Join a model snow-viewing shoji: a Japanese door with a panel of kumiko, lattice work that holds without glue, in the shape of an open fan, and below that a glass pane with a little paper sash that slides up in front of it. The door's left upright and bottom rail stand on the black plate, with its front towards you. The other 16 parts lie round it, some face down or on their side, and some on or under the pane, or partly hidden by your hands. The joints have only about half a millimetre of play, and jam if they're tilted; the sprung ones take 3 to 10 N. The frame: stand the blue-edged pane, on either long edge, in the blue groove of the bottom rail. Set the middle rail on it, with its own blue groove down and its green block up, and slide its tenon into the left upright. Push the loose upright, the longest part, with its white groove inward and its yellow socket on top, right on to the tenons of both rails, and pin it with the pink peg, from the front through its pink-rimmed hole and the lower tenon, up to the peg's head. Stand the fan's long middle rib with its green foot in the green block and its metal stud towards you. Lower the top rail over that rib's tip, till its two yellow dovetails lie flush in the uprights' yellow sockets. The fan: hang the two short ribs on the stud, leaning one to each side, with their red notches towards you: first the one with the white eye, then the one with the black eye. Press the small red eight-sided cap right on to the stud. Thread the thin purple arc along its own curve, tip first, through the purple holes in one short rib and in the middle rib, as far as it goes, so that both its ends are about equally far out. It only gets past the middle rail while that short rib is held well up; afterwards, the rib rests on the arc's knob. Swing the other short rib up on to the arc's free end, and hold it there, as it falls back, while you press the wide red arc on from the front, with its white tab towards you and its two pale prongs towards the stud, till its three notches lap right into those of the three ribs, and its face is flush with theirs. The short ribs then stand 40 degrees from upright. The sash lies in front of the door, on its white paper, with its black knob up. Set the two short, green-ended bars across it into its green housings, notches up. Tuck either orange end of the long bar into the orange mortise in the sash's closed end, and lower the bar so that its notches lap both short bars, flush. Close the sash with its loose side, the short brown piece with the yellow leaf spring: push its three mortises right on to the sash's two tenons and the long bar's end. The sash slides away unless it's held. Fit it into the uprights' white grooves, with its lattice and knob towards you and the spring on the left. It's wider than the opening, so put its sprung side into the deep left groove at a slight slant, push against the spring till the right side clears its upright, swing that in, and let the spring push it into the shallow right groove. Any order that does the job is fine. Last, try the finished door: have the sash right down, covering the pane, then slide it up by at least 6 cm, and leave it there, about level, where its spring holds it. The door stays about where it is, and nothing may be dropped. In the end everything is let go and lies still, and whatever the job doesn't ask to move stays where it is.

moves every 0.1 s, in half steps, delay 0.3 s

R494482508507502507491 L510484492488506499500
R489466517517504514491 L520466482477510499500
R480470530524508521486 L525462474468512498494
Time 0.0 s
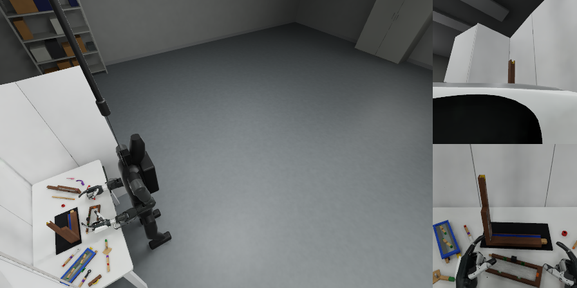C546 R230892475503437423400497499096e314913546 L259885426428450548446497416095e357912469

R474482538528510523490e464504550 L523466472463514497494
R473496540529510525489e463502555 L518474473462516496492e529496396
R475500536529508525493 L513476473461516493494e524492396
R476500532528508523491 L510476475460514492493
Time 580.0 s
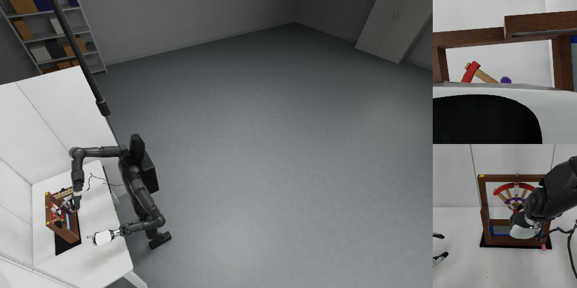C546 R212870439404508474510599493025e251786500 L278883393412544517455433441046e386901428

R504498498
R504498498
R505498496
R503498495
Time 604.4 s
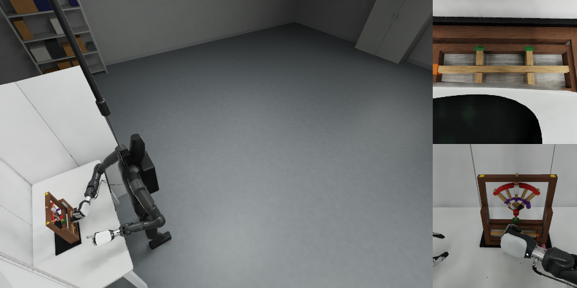C546 R220897429427550454553500415021e235882540 L278883393412544517455433441047e386901428

R491500506
R491500506
R492500504
R492500504
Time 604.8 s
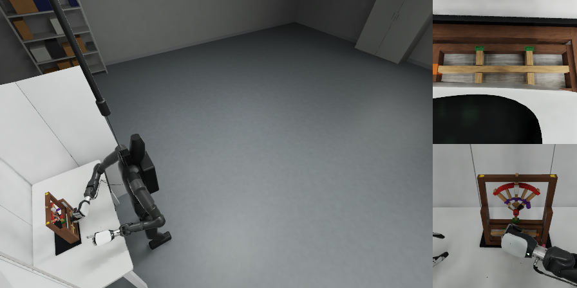C546 R220897429427550453554500416021e235881540 L278883393412544517455433441047e386901428

R492500504
R492500504
R493500503
R495500504
R496500502
R496500502
R496502502
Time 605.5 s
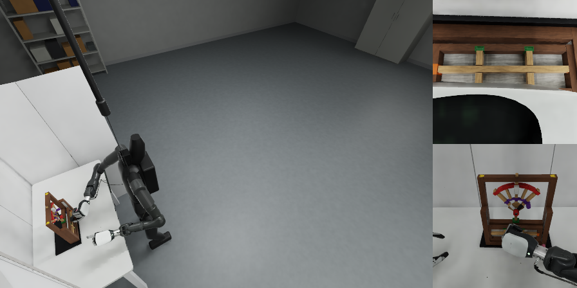C546 R219897430427550453554500416021e235881541 L278883393412544517455433441047e386901428

R496500502
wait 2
R494500506
R491502510
R491502510
R492502509
R493502507
R494502506
R495502504e507508504
R495502504e507508504
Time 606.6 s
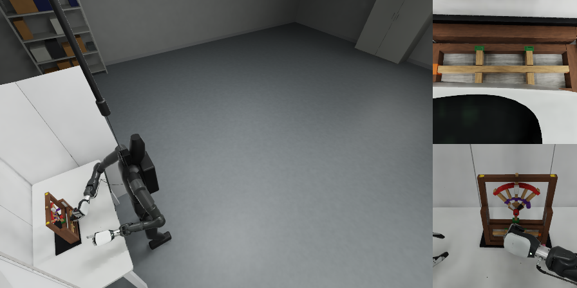C546 R219897431427550453554499416021e234881542 L278883393412544517455433441047e386901428

R495504504
R495504504
R495504504
R496504502
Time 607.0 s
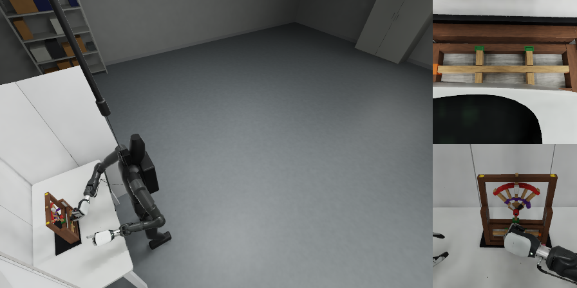C546 R218897431428550453554499416021e235882542 L278883393412544517455433441047e386901428

R496504502
R498504503
R496504502
hold
hold
